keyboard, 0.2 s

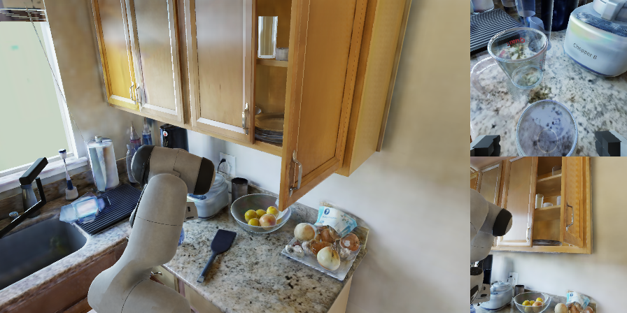R -268 797 1120, -18 78 60, 96 1 27, 77. Camera 938, 0 40 92, 100 0 0

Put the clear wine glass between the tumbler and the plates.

> a2 f8 w4
